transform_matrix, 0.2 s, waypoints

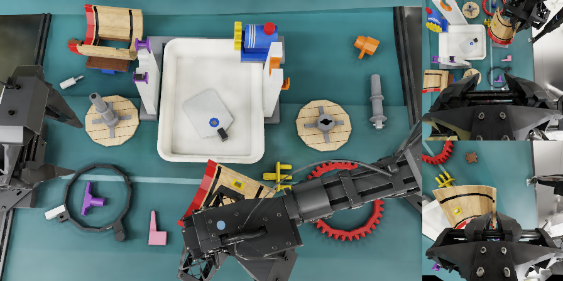R -146 8 126, 1 -2 -100, -91 41 -1, 8. L -23 221 251, -1 -57 -82, -100 2 0, 67. Camera -176 0 785, 30 2 -95, 3 -100 -1
right matrix: -0.411 -0.911 0.008 -0.146 -0.911 0.411 -0.018 0.008 0.014 -0.015 -1.000 0.126; gripper: 0.008
left matrix: -0.014 -1.000 -0.010 -0.023 -0.820 0.017 -0.573 0.221 0.573 0.000 -0.820 0.251; gripper: 0.067

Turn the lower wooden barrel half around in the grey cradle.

right matrix: -0.647 -0.762 0.004 -0.129 -0.762 0.647 0.000 0.008 -0.003 -0.003 -1.000 0.141; gripper: 0.000
left matrix: -0.013 -1.000 -0.009 -0.023 -0.819 0.016 -0.574 0.221 0.574 0.000 -0.819 0.252; gripper: 0.068
